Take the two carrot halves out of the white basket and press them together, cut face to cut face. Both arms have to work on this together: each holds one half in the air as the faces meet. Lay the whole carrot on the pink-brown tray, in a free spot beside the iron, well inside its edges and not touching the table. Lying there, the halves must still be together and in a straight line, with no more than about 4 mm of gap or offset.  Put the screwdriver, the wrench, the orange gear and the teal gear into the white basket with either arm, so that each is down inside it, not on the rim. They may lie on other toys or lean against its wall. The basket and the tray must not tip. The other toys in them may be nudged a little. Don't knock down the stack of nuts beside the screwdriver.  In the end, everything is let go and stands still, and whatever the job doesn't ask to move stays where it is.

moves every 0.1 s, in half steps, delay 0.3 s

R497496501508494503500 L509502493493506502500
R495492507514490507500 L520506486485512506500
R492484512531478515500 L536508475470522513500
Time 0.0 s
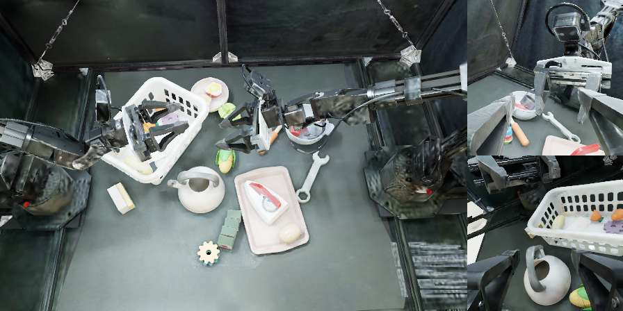C564 R485664342408538495490464407060 L469647346592488538533467412060

R490476516541470523500 L547504468458528517500
R489470519548464527500 L541512472452526528500
R491468520551464530500 L534516476451522536500
R490464522554464534500 L517526495453510545500
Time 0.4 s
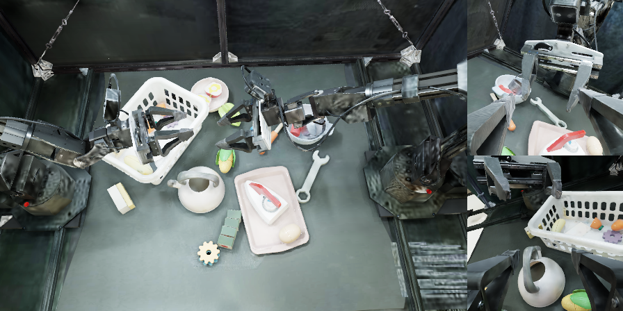C564 R485664342407536492497472404060 L472651343595497532528460413060

R493466521553464535500 L501536509457502551500
R493466525553466537500 L484540528463488553500
R495466528555468538500 L471546541466480556500
R495468532554470540500 L458548560476470557500
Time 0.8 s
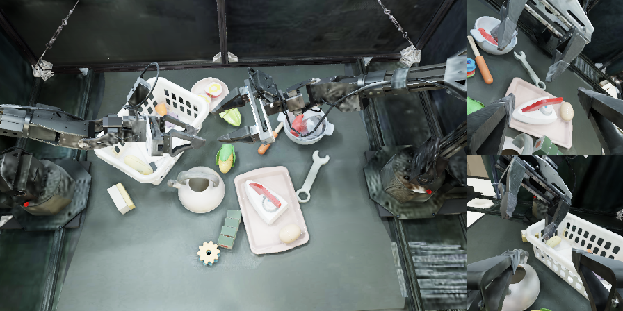C564 R484660346405524479524510403060 L478659339594532515533439428060

R498472535551470541500 L449550569480464557500
R500476542551472543500 L441542573485460554500
R503478547550474545500 L434536574488456553500
R506480551549474549500 L428528574491450550500
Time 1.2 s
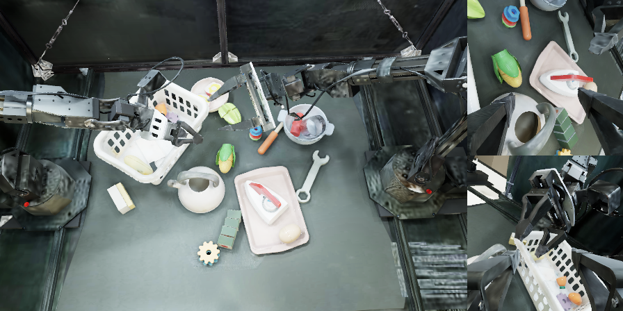C564 R483656351407513466535549420060 L471670345574566515563441449060

R510484556548476551500 L423520575494448549500
R516490563548478551500 L418510577499446546500
R523494567547480552500 L415504574501444545500
R531500568543482553500 L419496567505446542500
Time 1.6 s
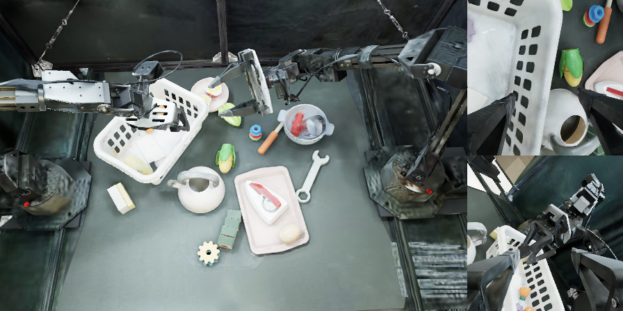C564 R483655358411503455531577444060 L460678355546585524588461472060

R536504567539484552500 L423488562506448538500
R532502554530488542500 L443482548508460526500
R527500539521490531500 L458484534508470520500
R514494520511494517500 L480484521506484508500
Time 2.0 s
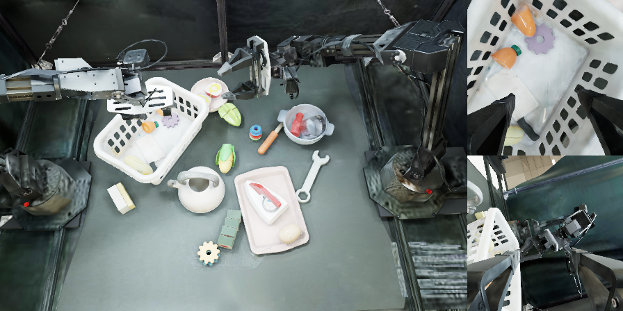C564 R487656369419492442509596474060 L445682367510594532599488504060

R506490508506498508500 L492486512504492501500
R502488501 L499486508
R500488500 L501488509
R499488502 L501488509
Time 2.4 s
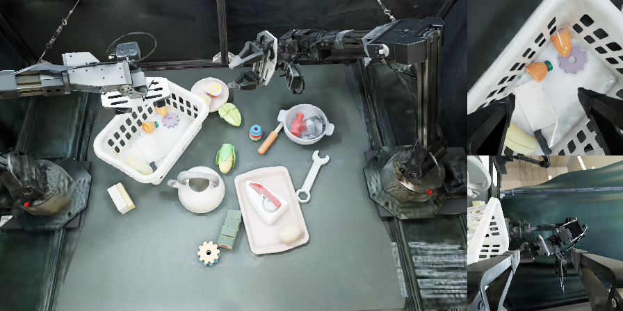C564 R492658377425486436491599489060 L437681373490593535597502522060

R499488502 L501486509
R499488502 L502488507
R502490501 L501490504
R500492500 L500494500
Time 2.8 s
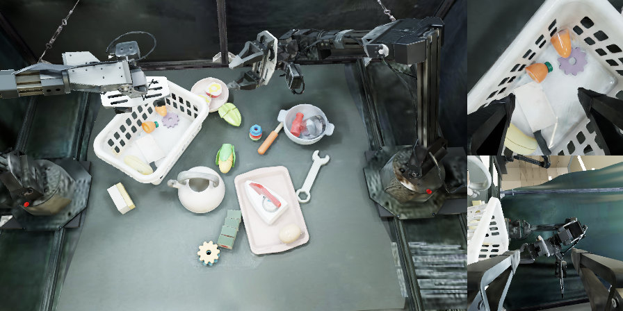C564 R492658377425486435491599489060 L437681373490593536597502523060

R500492500 L500496500
R500492500
R502494501
R502494501
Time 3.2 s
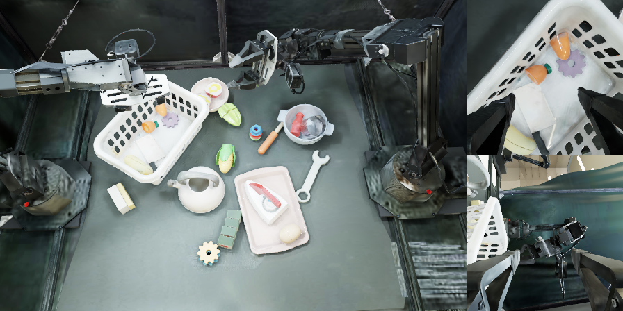C564 R492658377425486436490599489060 L437680374490593536597501524060

R502496501
R500498500
hold
hold
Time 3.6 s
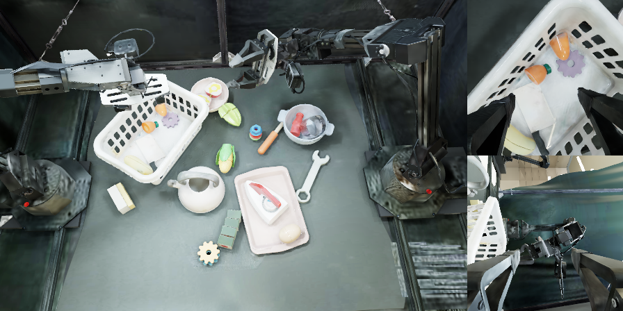C564 R492657377425485435490599490060 L437679374490593536597501524060

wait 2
L499508496497512508500
L503518491497524514500
L503528484494540523500
L505536480491552531500
L503538480488560534482
L500538481488560536482
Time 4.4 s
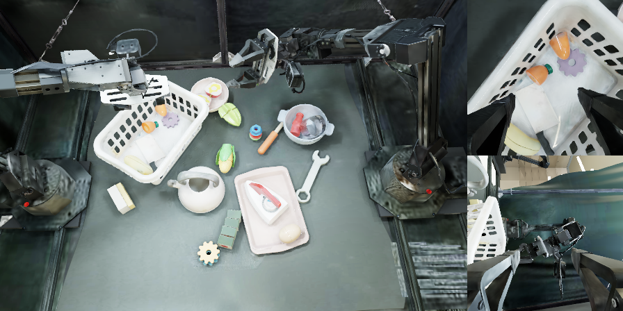C564 R492657378425485436489599490060 L437680373490593537599505516060

L497538484486560535490
L499536485486560535500
L498536487486560535500
L498536487486560535500
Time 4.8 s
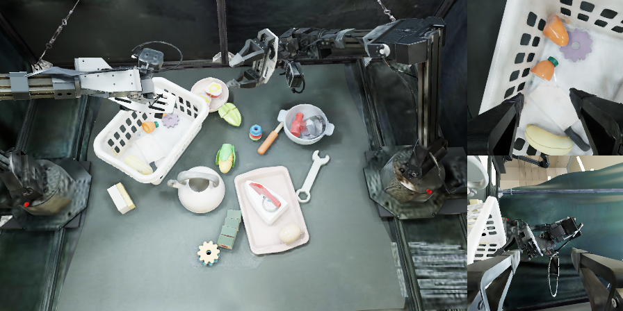C564 R492657378425485436489599490060 L438685371485592535595523480043

L498536489484558535500
L495538490484558535500
L496534494486548527500
L496532494488540523500
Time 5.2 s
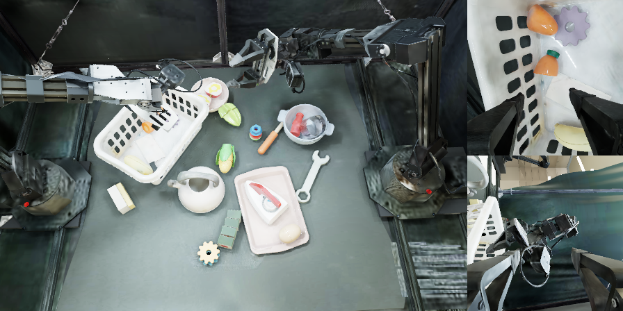C564 R492657378425485436489599490060 L437690370479592534574537445042

L494524494492524516500
L494518494495512509500
L494514492498506506500
L494512492
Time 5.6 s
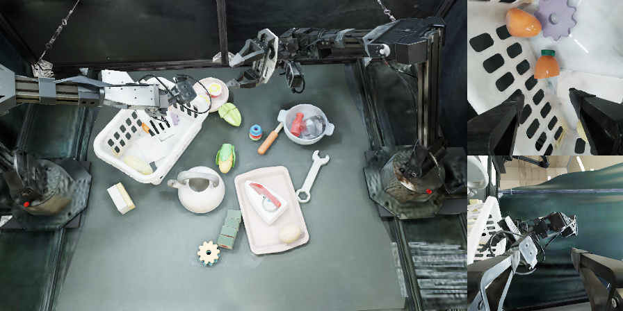C564 R492657378425485436489599490060 L437694370475591534550542424042

L493512491496502505500
L493510491
L496510492
L495506496
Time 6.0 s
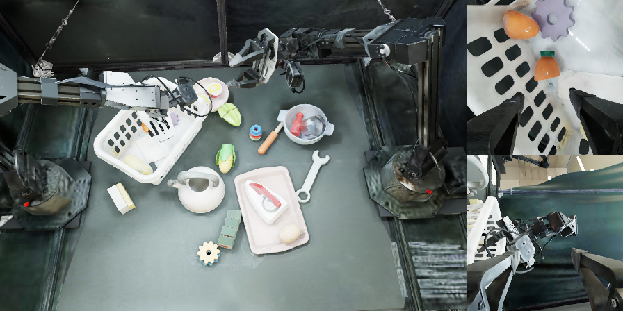C564 R492657378425485436489599490060 L437694370475591534547542423042

L499504497
hold
hold
hold
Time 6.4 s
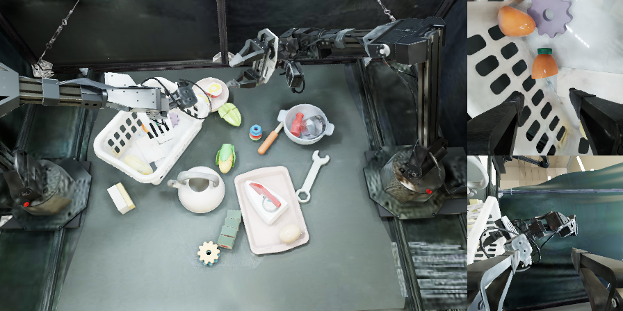C564 R492657378425485436489599490060 L436695369474591533546542422042

hold
L497512503
L495524509503500499500
L491532514
L488534517
L487534519
L485532518
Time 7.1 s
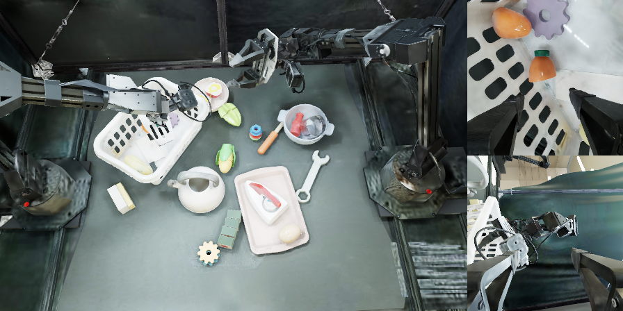C564 R492657378425485436490599490060 L436698369474591533545542421042

L488526517
L488524515
L489518513
L490516509
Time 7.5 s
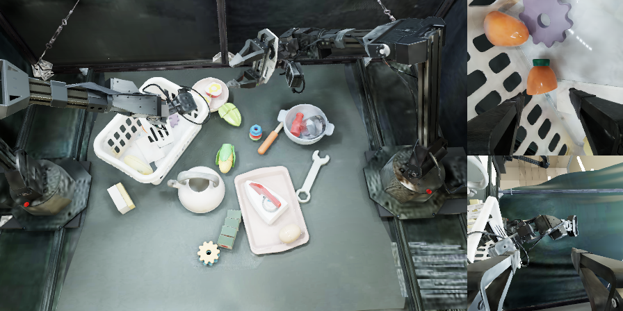C564 R492657378425485436490599490060 L435704371474591534545542421042

L490512509
L491512507
L491508507
L494504506
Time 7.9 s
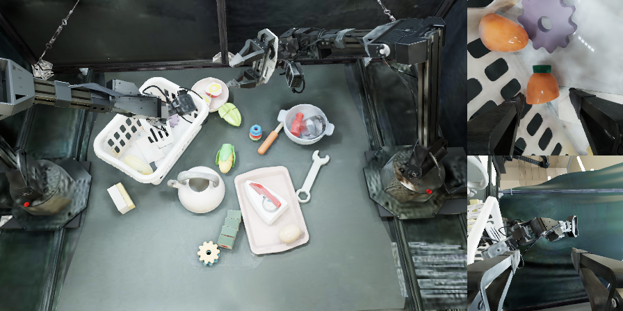C564 R492657378425485436490599490060 L434706373474591534545542421042

L494502506
L494500504
L494500504
L494500506
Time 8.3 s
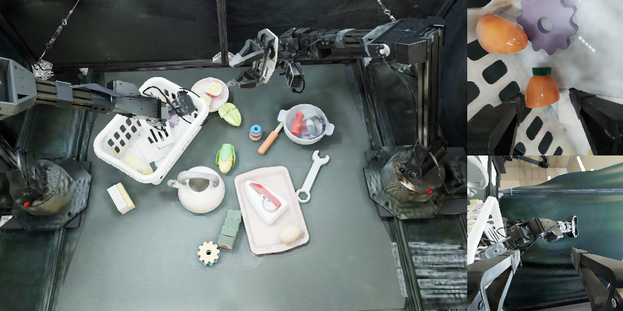C564 R492657378425485436490599490060 L434708373474591534545542421042

L494500504
L494500504
hold
hold
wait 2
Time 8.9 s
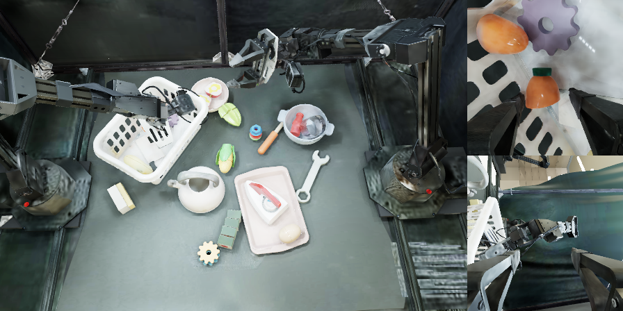C564 R492657378425485436490599490060 L433708373474591534546542422042

hold
L500500500501498498477
L500500500501500498477
L503498499501500498487
L504498499501500498490
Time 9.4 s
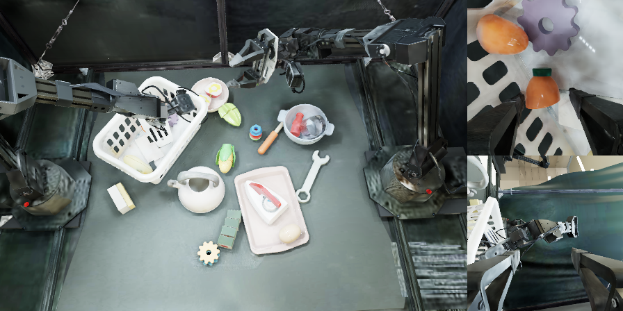C564 R492657378425485436490599490060 L433708374474591534546542422037

L503498499501500498490
L504498499501502498490
L503498499
hold
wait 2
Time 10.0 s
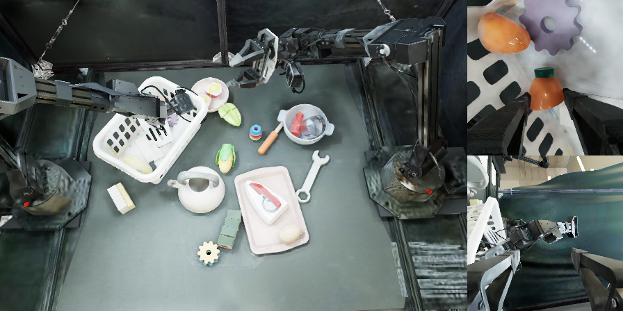C564 R492657378425485436490599490060 L433708374474591534547542422030

L507480492
L512462485
L517438481506496489490
L524418479513494475490
L534394474519490458490
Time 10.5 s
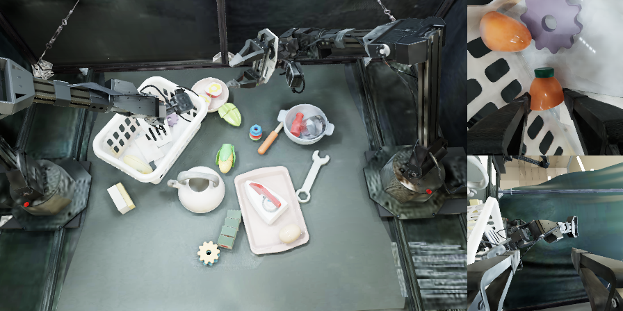C564 R492657378425485436490599490060 L432707373474590534547542423030

L536380468520486450490
R472500488508496501500 L540376463513488451490
R445496483516494501500 L543374462509490456490
R404496467529490502500 L550378465505494474490
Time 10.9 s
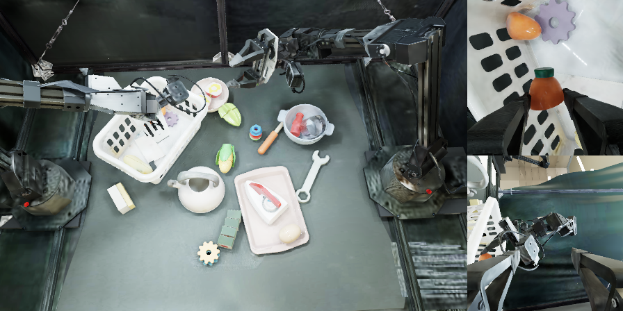C564 R492657378425485436490599490060 L436694370485591539556540428030

R372500453539486505500 L556382462502498488490
R362500448538488507500 L549406468
R362498448533492509500 L540430476
R389498455519496507500 L525464488
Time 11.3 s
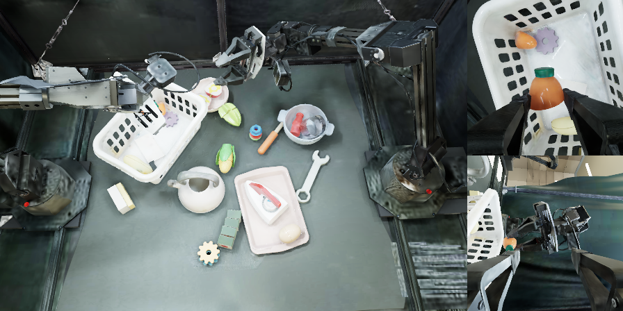C564 R481654376427493432487599503060 L444670363506589545570529435030

R414500462508498503500 L517486493
R437504463 L511498498
R447506458 L513500498
R467504467 L513500498
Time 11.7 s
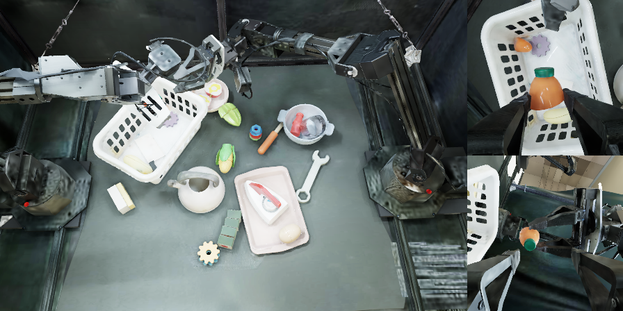C564 R461653368430501428482597519060 L448659360507589545571528436030

R481504481 L513500498
R493502495 L509500499
R494500498 L506500500
R494500498
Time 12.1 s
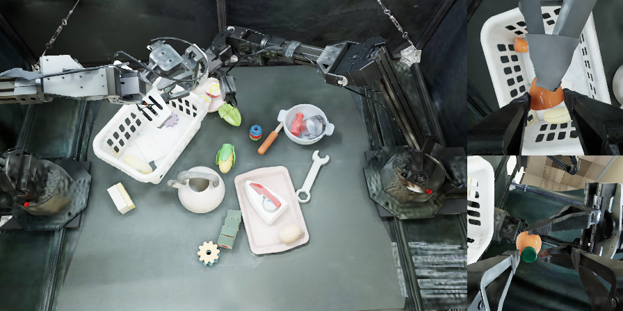C564 R452654362431502428482596520060 L449659359506589545571528436030

R493500495
R495498496
R498500495
R500500494
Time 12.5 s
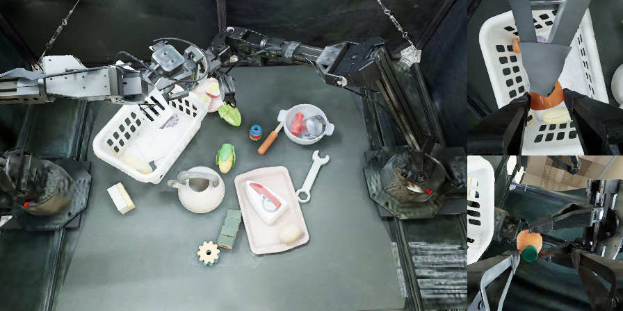C564 R452654362430502428482596520060 L450659359506589545571528435030

R498502495
R498500495
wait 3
R496500486
R490506473
R493502477
R496502480
R499498485
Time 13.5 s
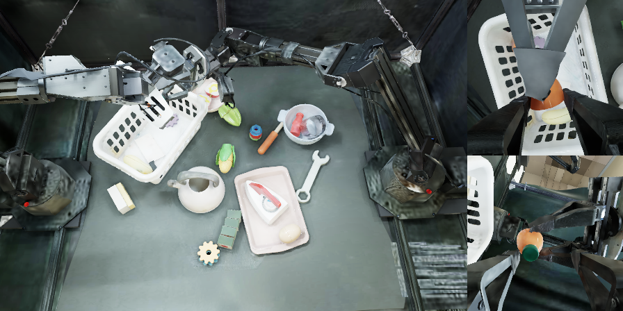C564 R451654362430502429483597519060 L450659359506589545571528435030

R500498487
R500498487501498503460
R501498490501498503460
R502490488499498502463 L497502503
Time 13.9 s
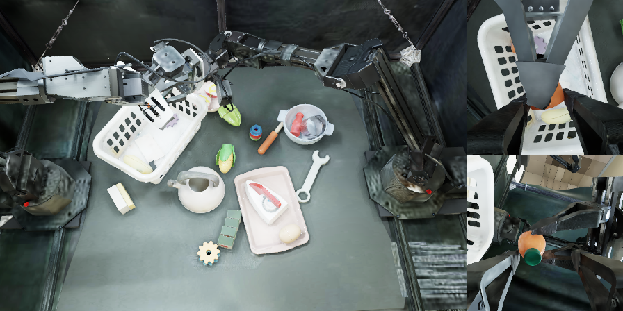C564 R450655360430502429483597519060 L450659359507589545571528435030

R500480487499498504481 L494506504
R500478487501498504487 L492510504
R500478487501498504487 L492510504
R500478487501498504487 L492510504
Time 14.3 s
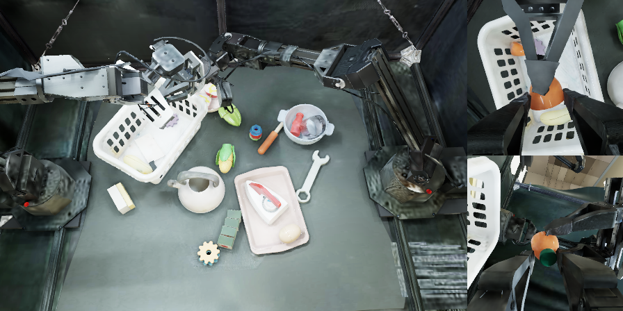C564 R450657361429503429485597520023 L451657359508589546571527434030

R500480487 L492510506
R500480487 L492510504
R501480490 L492510504
R500482489 L492510504
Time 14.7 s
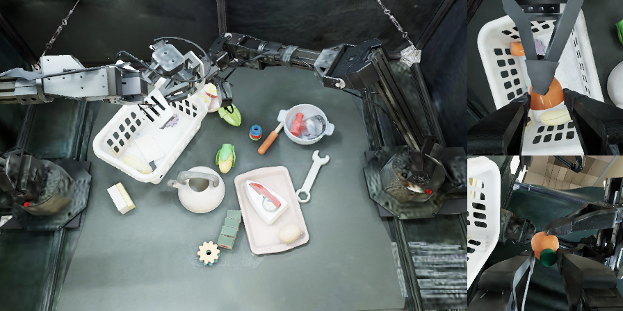C564 R450657360429503429485597520023 L451657359508589546570527434030

R500484489 L492510504
R500482489 L492510504
R500484489 L492510506
R501486492 L492510506
R500486489 L492510506
R499492491501498503524 L492510506
R498498495501498503525 L492510504
R495508496501498503517 L492512504
R494526500 L494510504
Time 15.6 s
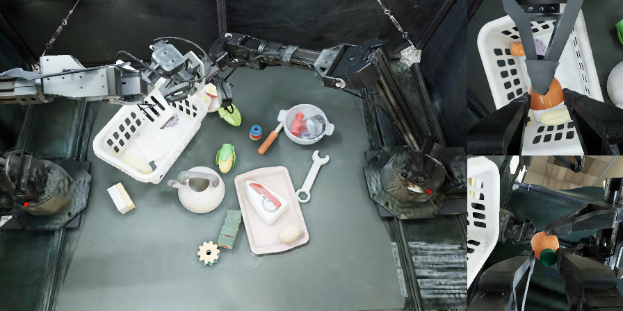C564 R450657360429503429484597519026 L451657358509589546570527434030

R489528494 L494510504
R484526490 L494510504
R486526491 L494510504
R487530494 L496510505
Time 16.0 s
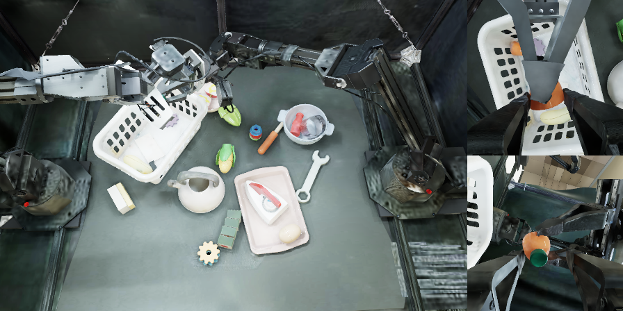C564 R450655360430501429481596519047 L451657358508589545570527434030

R488528492 L495510507
R489528494 L496510505
R488528492499498496462 L496510505
R488528492499498496462 L495510507
R491520490499498497474 L494512506
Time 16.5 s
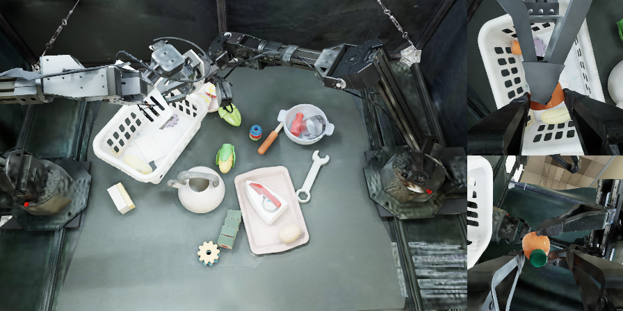C564 R450654360430501429481596520047 L451657358508589545570527434030

R491514490498498499486 L495514507
R493514491499498497486 L495514509
R491512490498498499486 L494514506
R491514490 L495514507
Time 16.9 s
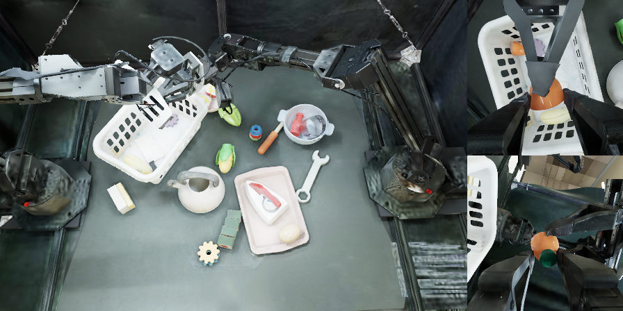C564 R450657360429502429482596520024 L451657358509589546570527434030

R491514490 L495514507
R491512490 L494514506
R491514490 L495514507
R491514490 L495514507
R491514490 L494514506
R491514490 L494514506
R491514490 L494514506
R493512491 L493514508
R491514490 L495514507
R489518490499498497529 L494516506
R487518489498498499529 L494516506
R487526489499498497520 L495514507
R489540494 L494514506
R491542501 L494512506
R492542499500500494500 L494512506
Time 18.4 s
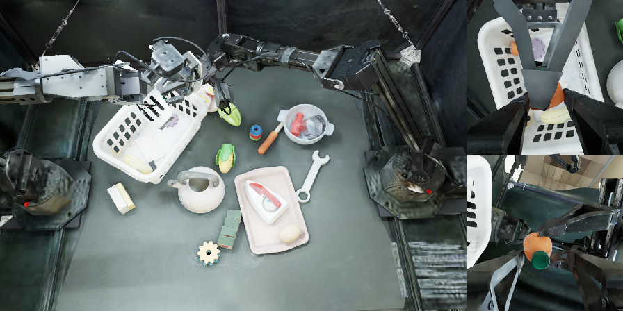C564 R449654358430500429480596519050 L451657358509589545570527434030

R493542502500500494500 L493510508
R493542502500500494500 L494512506
R492544504500500494500 L493512508
R493540502500500494500 L495512509
R496536505500502494500 L494510506
R502528520502504494500 L492508504
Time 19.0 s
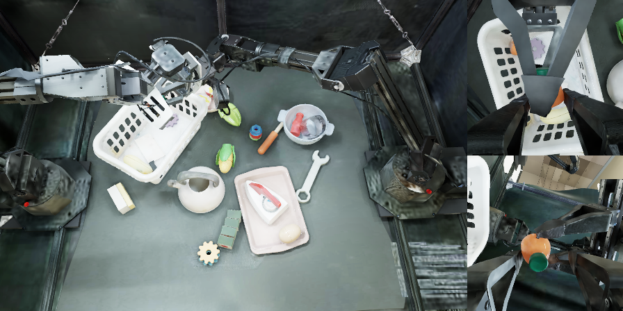C564 R448655358430500428480596519052 L451657358508589545570527434030

R503524533502506494500 L496506499
R505520529501504496500 L496502499
R503516527
R503508522
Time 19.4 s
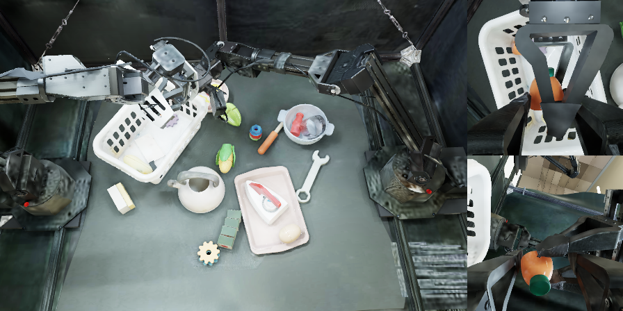C564 R447657354432500427480596518052 L450658359507589545571528435030

R502502513
R502498507 L501496496
R501496503
hold
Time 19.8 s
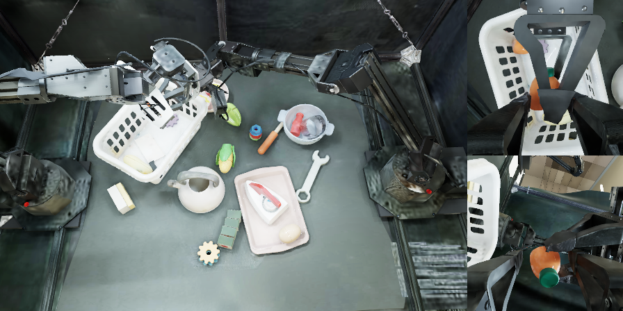C564 R447660357431501428482597519052 L450659360506589545571528435030

hold
L503498499
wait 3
R501496503
R502494507
R504492508
R503490510
R503494510
R501496503
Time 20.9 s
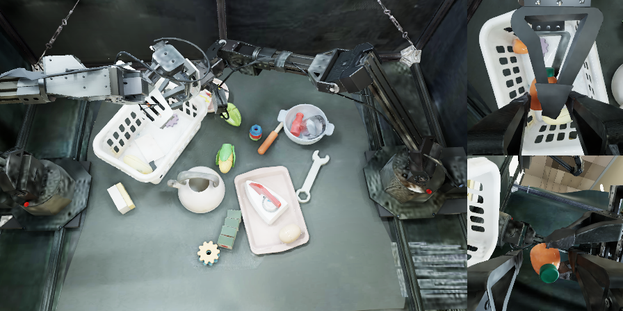C564 R448659357431501428482596519052 L450659359506589545571528435030

hold
hold
R500496500500500500460
R500496500500500500460
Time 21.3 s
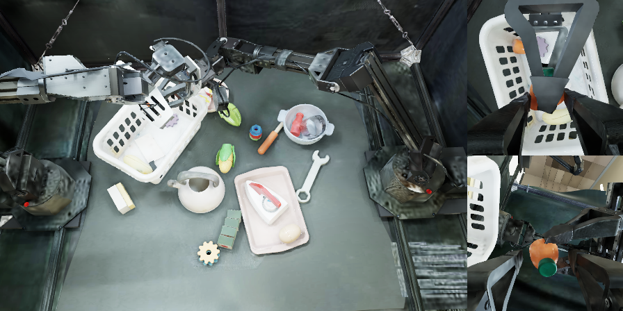C564 R448659359431501428482596519052 L450659359506589545571528435030

R500496500500500500471
R500496500500500500480
R500494500500500500481
R500496500500500500481
